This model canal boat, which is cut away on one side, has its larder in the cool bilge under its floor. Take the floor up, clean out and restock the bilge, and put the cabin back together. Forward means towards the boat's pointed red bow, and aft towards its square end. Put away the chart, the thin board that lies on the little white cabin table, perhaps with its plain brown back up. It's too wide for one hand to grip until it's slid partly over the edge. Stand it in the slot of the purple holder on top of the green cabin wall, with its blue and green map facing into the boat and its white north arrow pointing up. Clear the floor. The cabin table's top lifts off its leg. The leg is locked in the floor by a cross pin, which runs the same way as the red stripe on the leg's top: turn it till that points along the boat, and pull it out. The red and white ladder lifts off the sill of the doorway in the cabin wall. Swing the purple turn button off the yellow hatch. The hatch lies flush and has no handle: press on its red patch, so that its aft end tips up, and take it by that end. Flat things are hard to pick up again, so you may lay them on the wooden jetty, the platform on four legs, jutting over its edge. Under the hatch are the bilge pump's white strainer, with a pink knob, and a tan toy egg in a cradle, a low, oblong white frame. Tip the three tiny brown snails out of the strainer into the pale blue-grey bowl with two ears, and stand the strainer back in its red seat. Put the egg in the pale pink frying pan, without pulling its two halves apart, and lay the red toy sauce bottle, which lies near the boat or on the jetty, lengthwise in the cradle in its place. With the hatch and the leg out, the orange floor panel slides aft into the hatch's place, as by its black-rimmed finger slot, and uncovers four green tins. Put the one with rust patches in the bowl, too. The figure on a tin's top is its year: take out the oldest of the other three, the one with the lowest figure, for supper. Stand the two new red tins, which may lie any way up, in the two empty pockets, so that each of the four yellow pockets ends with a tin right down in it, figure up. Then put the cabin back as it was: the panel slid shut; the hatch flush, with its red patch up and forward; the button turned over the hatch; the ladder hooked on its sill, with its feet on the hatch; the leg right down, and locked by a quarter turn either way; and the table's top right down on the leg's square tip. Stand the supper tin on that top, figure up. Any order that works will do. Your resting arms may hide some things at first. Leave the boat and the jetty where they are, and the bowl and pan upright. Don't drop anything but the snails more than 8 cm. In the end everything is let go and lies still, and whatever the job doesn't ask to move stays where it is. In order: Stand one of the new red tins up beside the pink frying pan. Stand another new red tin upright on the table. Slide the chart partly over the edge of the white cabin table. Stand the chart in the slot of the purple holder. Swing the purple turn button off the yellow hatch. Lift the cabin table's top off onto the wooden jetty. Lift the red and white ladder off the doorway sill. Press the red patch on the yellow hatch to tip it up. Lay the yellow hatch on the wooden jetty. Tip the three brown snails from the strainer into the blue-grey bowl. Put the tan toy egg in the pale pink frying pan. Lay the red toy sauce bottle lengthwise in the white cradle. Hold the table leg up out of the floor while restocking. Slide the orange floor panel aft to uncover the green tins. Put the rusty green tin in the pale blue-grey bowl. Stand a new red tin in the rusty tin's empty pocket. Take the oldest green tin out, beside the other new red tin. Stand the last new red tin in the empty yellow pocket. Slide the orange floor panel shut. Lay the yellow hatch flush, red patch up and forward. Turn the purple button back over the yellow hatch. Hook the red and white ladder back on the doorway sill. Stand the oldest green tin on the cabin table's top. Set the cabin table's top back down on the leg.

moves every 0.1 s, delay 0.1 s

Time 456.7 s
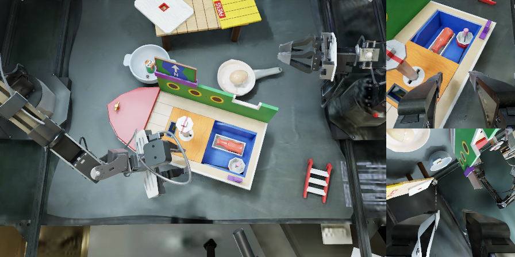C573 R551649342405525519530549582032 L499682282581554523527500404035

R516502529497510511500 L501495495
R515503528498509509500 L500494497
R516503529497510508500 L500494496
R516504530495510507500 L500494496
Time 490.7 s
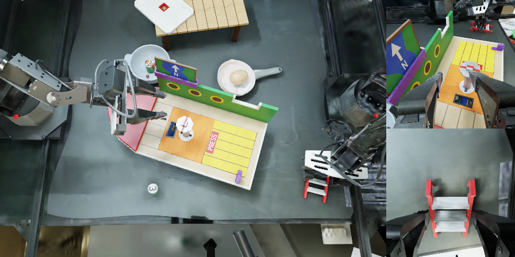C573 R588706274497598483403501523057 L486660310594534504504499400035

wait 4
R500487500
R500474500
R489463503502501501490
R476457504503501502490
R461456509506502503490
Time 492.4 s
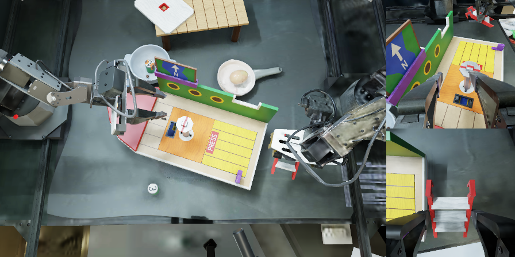C573 R559678287498599514403495525057 L486660310594534504504499400035

R465487511512501497490
R465490511512502496490
R461491513514502495490
R469492511511502496490
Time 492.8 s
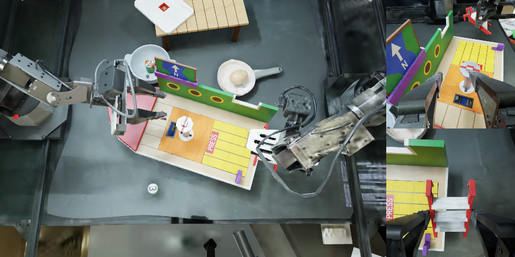C573 R547676291506595531403498525057 L486660310594534504504499400035

R467492512511502496490
R465492512512503496490
R467492511511503497490
R475495514509503498490
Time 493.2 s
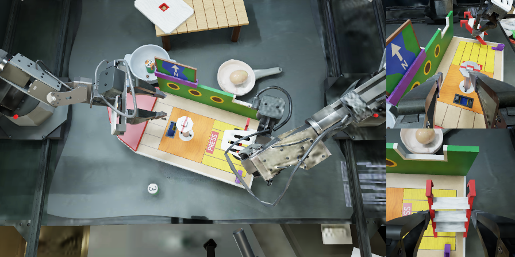C573 R537676295514589544404502528057 L486660310594534504504499400035

R481497516507503499490
R483497516506502500490
R486495513504502501490
R491495510
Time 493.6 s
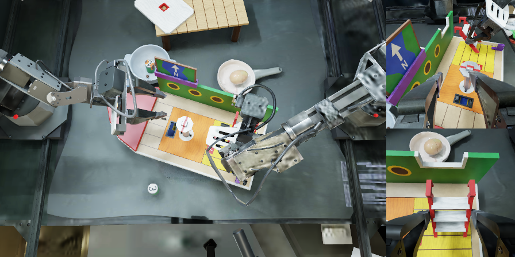C573 R532678300519583552405503531057 L486660310594534504504499400035

R495495509
R497496509
R499497509
R499496509
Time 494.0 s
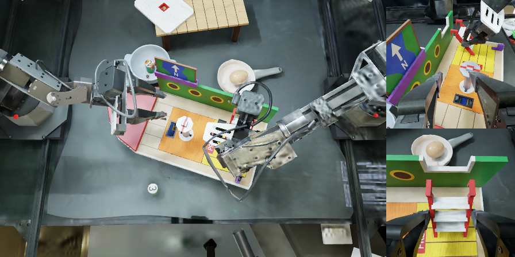C573 R531679303520583553405503531057 L486660310594534504504499400035

R499494509500500503490
R498492507499500504490
R498489504499500504490
R497487502499500504490
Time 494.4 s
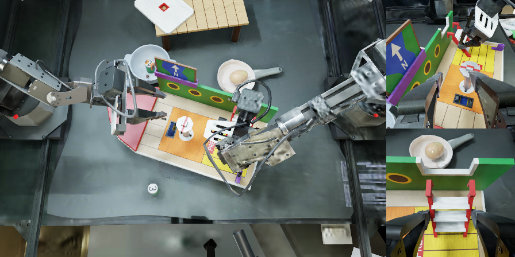C573 R532681305521582553405504531057 L486660310594534504504499400035

R497487502499500504490
R496488501499500504490
R496488501499500503490
R497490501
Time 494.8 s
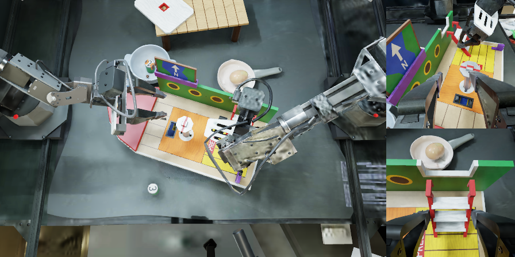C573 R532680305520583552405503531057 L486660310594534504504499400035

R498493501
R498496500
R498498499
R498498499
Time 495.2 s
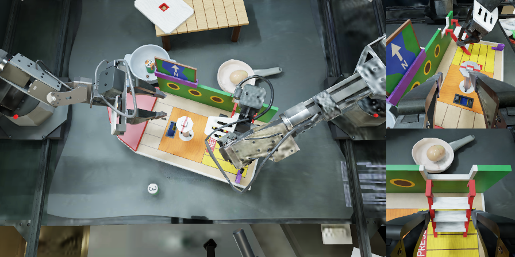C573 R532679306519583552405502531057 L486660310594534504504499400035

hold
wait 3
R500500503
R501500506
R502501508
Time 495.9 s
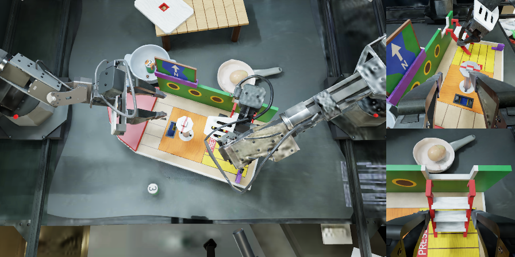C573 R531678306518583552405501531057 L486660310594534504504499400035

R503502509
R504503508
R505504508
R505505509
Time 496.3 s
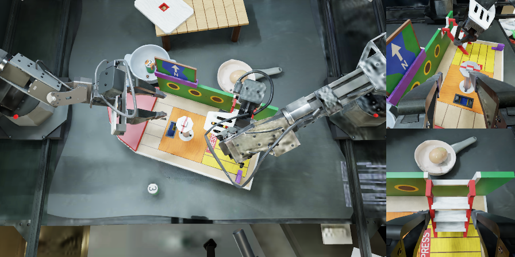C573 R531678308518584552405501531057 L486660310594534504504499400035

R505505508
R505505509
R500500500500500500490
R500500500
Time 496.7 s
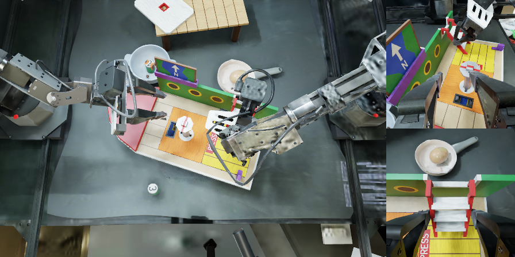C573 R531678309516584551405500530057 L486660310594534504504499400035

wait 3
R501502501500500500490
R502502501500499500490
R503502500500498500490
R504502500
R504502500
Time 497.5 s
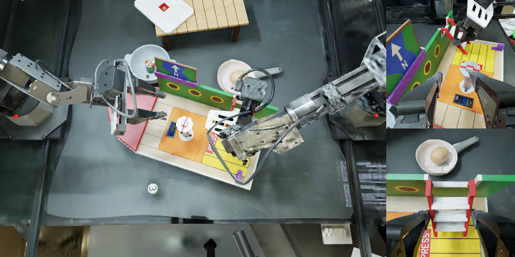C573 R531678309515585551404500529057 L486660310594534504504499400035

R504502501
R504503503
R505504504501501499490
R505505506
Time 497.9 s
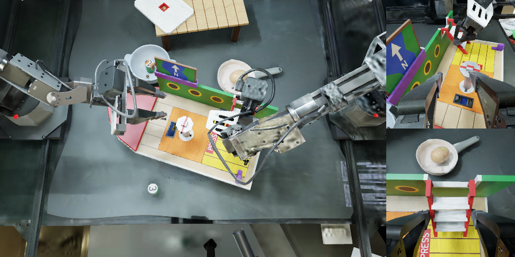C573 R531678309515585551404499529057 L486660310594534504504499400035

R500500500500500500490
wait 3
R501501499501498499490
R502502499502496498490
R503503499502495497490
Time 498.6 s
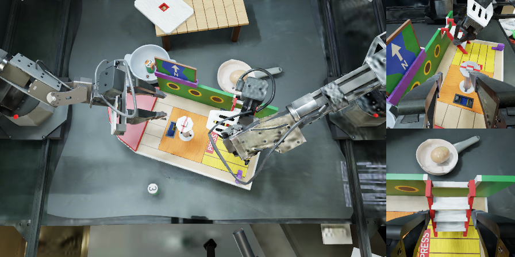C573 R531678309514585551404499528057 L486660310594534504504499400035

R504504499502495497490
R505504498502497498490
R507505497502498498490
R506505497501498498490
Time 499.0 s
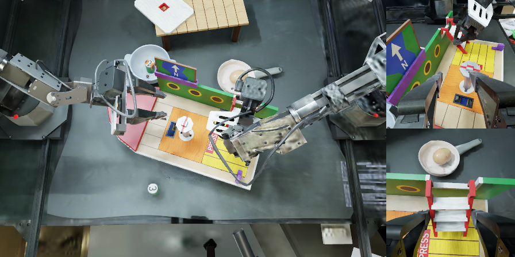C573 R531677309514584552403500525057 L486660310594534504504499400035

R505504497
R504504498
R504504498
R504504498
R503503498
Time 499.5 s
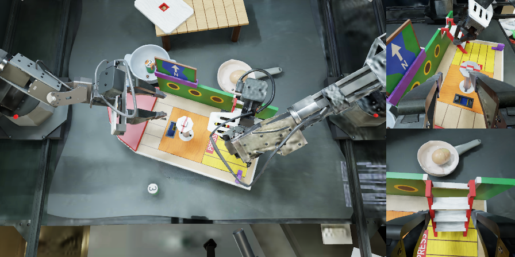C573 R532678309514584553403500525057 L486660310594534504504499400035

R502502498
R501502499
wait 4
R500501502500503500490
R499501505500507500490
R500502506500507500490
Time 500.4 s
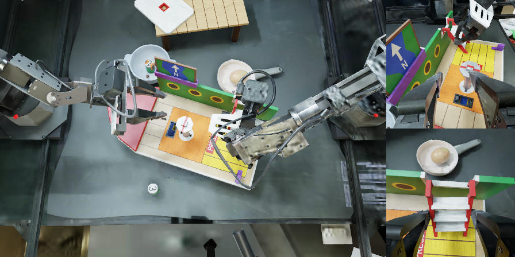C573 R533678308514583553403501524057 L486660310594534504504499400035

R500502508500507500490
R501502509500505499490
R502502509500504499490
R502502508500503499490
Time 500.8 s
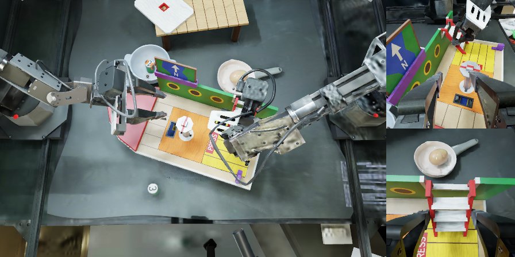C573 R533679310516584552404501528057 L486660310594534504504499400035

R501501506
R500500505
R500500504
R501500504
R501500504
R500500504
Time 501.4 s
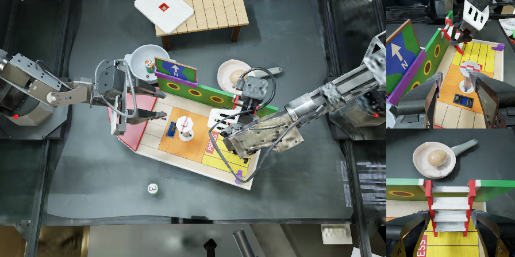C573 R533679311517584552404501529057 L486660310594534504504499400035

R500500502
hold
hold
hold
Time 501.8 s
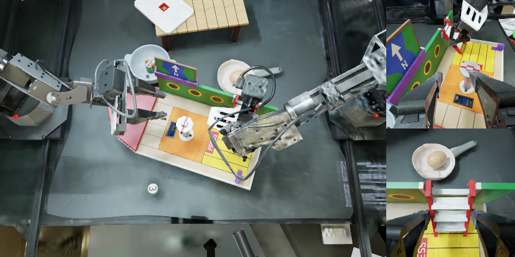C573 R533679312518583552405502531057 L486660310594534504504499400035

R500502500
R500504500
R500506500
R499508500
R500509500
R499509500
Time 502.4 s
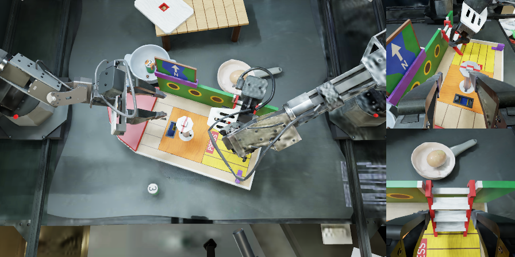C573 R533681311518583552405501531057 L486660310594534504504499400035

R500506500
R500504500
R500503500
R500502500
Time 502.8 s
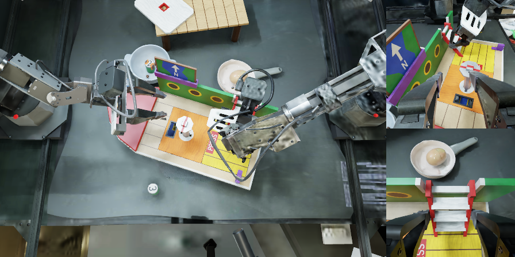C573 R533682311518583552405501531057 L486660310594534504504499400035

R500502500
hold
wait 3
R500501500500500500514 L488500508497499496500
R500501500500500500507 L475501516494498492500
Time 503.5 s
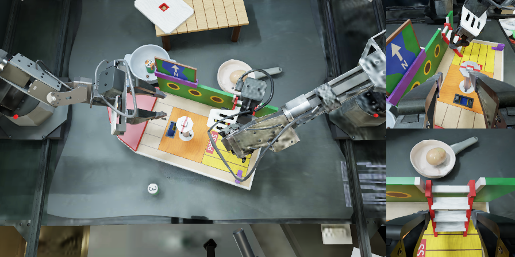C573 R533682311518583552405501531057 L486660310594534504504499400035

R500500500500500500506 L472499519494498491500
R498498497 L472499524494497491500
R497498494 L471501528492496490500
R497498492 L474502527492496491500
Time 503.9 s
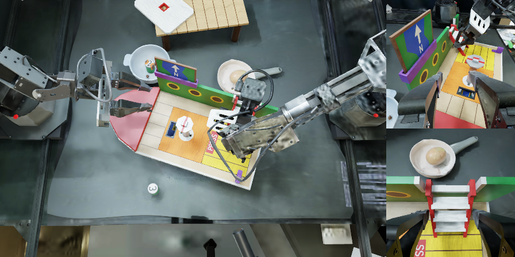C573 R533683312519583552405502531063 L476660316597524504507489401035

R494495487 L478505530491494492500
R492494482 L480507534489492493500
R493494481 L485507529491493495500
R492486475 L489508531491491496500
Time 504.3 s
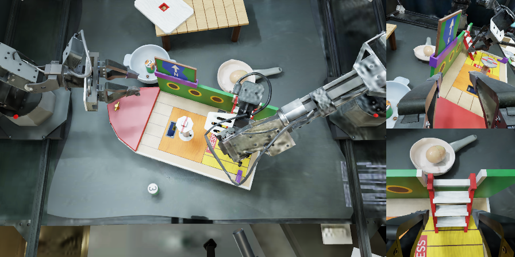C573 R532683309520583552405502532063 L469662327598516509513474404035

R490477470 L491510535489490497500
R492479474499498501500 L493510528492492498500
R494484471497490500494 L494511531490491499500
R494488467495483500494 L495513531487491499500
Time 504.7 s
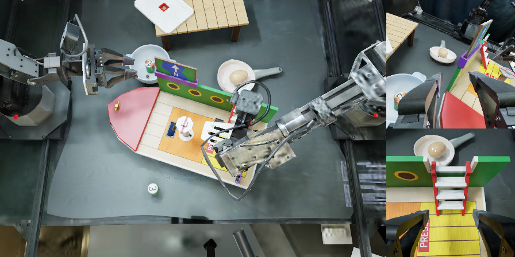C573 R530678302519583552405502531062 L466664338598512518521461410035

R494492463493479499491 L495514539484488499500
R494495462493477499494 L495514540483489499500
R489496465493477500495 L496512536482490498500
R485496467493478501500 L497510536482491496500
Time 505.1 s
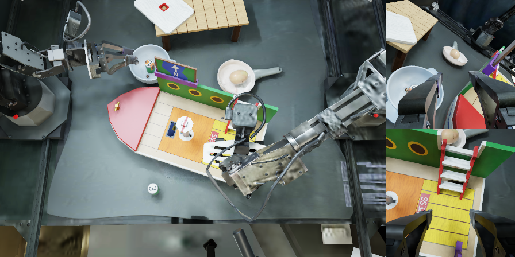C573 R528676292509586550400506507052 L464669350595516527531443424035

R480496468492478502500 L499508534482492495500
R476495469492477502500 L499507534482493494500
R472494470492477503500 L499507533482494494500
R470495471493478503500 L499507533482495494500
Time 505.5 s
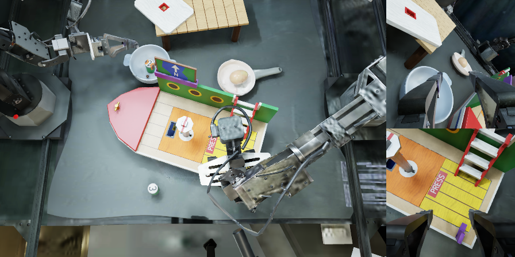C573 R522677283497590544402506481051 L463673362593518533534424444035

R467494471493478504500 L499506532482496493500
R465494471494477505500 L498506532482496493500
R464494471494477505500 L498506532481497492500
R464493471495477506500 L498506532482498491500
